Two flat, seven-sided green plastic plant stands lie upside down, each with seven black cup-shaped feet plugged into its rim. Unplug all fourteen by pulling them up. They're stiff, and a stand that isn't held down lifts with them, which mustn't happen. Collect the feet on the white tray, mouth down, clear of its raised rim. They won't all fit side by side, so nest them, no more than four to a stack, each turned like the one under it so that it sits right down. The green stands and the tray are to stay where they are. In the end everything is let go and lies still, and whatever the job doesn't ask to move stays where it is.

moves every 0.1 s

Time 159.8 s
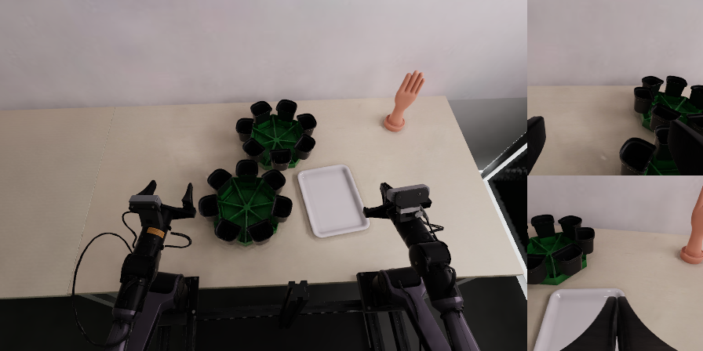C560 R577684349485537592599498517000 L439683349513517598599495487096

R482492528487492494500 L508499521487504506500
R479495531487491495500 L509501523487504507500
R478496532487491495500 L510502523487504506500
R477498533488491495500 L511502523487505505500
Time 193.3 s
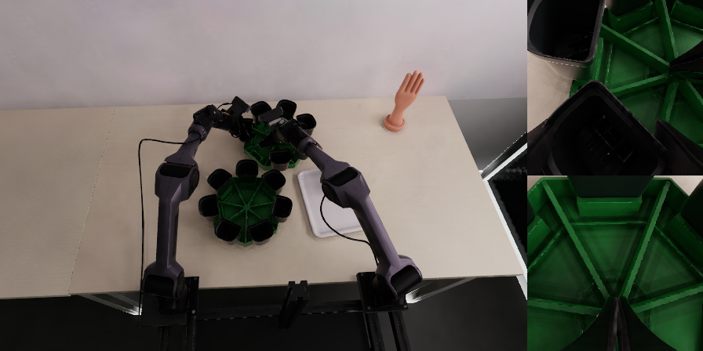C560 R510745432483585550589490546000 L484735436552576539561499421074

R512546488491501495500 L502475505505499498490
R513546488491501495500 L502477505505499498490
R513546488491501495500 L501477505505499498490
R513547487491501495500 L501477505505499498490
R513547487491501495500 L501477506505499498490
R513546488491501495500 L500470505506499497490
R513546488491501495500 L500464504507499497490
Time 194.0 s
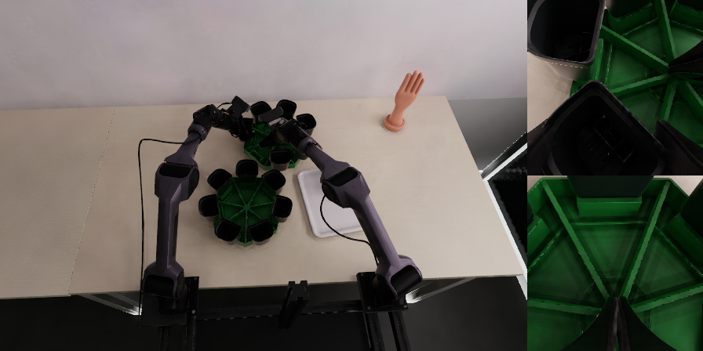C560 R510745432483585550589490546000 L484734435552576539561499421074

R513546488491501495500 L501463504507499497490
R513546487491501495500 L502468505507499497490
R513546487491501495500 L501477504505499497490
R513546487491501495500 L500493501502499498490
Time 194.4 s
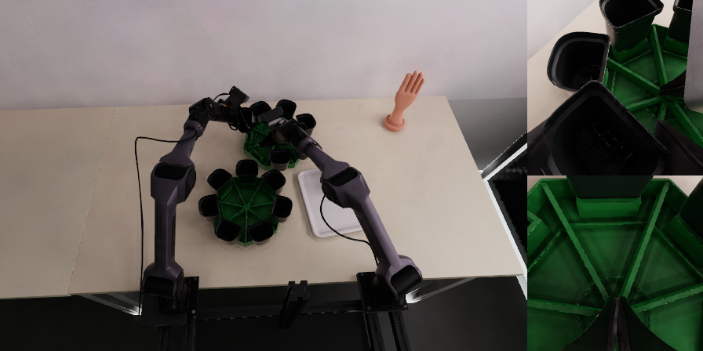C560 R510745432483584551589491546000 L485722437554571545562503422074

R513546487491501495500 L500499500
R513546487491501495500 L499499500501500499490
R513546487491501495500 L499499499
R513546487491501495500 L499499499501500499490
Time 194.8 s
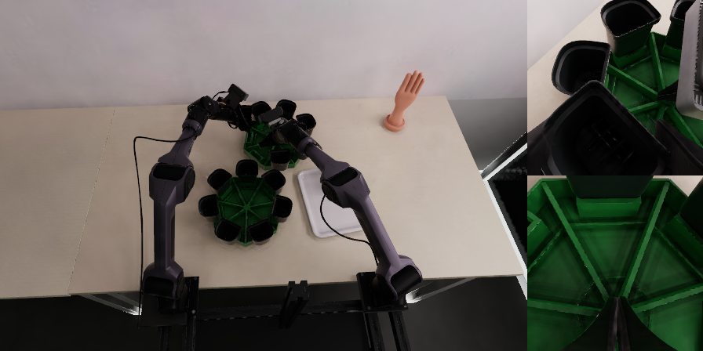C560 R510745432483584551589491546000 L485718436554570547563503422074

R513546487491501495500 L499502500
R513546487491501495500 L500506500
R513546487491501495500 L500508500
R513546487491501495500 L500509500
R513546487491501495500 L500509500
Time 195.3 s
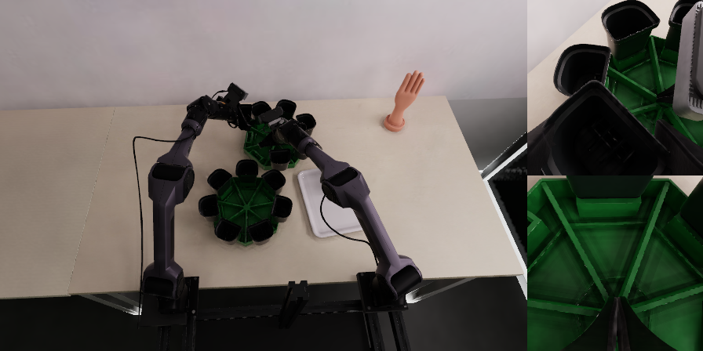C560 R510745432483584551589491546000 L485717436555569547563503422074

R513546487491501495500 L500508500
R513546487491501495500 L500507500
R513546487491501495500 L500506500
R513546487491501495500 L500505500
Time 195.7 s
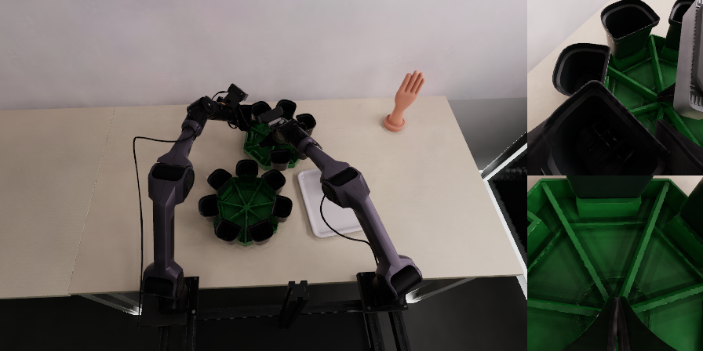C560 R510745432483584551589491546000 L485718436555569547563504422074

R513546487491501495500 L500505500
R513546487491501495500 L500504500
R513546487491501495500 L500503500
R513546487491501495500
